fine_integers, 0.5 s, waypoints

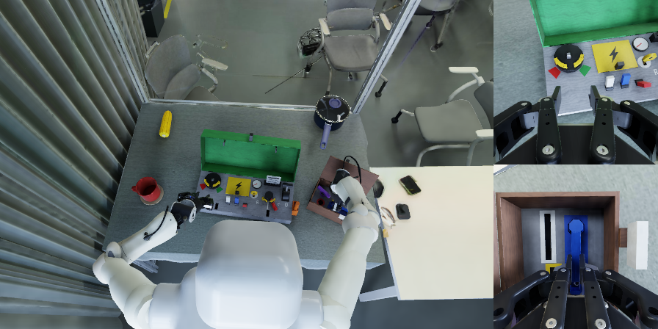R 435 -405 66, -13 -26 -96, -91 41 1, 12. L 407 168 185, 60 -16 -78, -25 -97 0, 41. Camera -22 -19 1273, 47 2 -88, 5 -100 1
43472,-40457,6583,15585,-24186,2219,1192,40667,16752,18548,28648,-3657,9956,4057

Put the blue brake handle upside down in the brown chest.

43406,-40352,5428,15567,-24187,2169,0,40670,16757,18552,28633,-3657,9942,4072
